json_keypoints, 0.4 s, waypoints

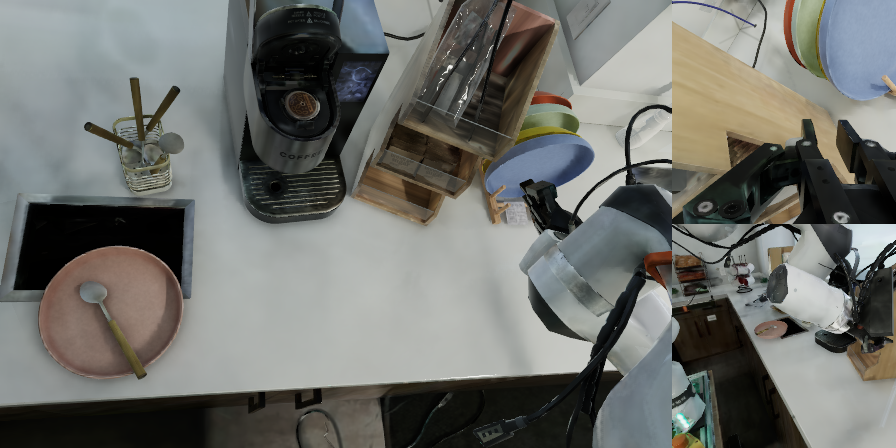R 605 -315 244, 84 -12 -52, -50 -53 -69, 23. Camera 300 201 864, 36 -27 -89, -10 -96 25
{"arm": {"points": [503.8, -300.2, 307.1, 615.8, -303.6, 259.1, 594.2, -326.3, 229.6]}}

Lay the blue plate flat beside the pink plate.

{"arm": {"points": [578.3, -374.6, 288.0, 690.8, -393.2, 244.9, 667.4, -409.4, 212.4]}}
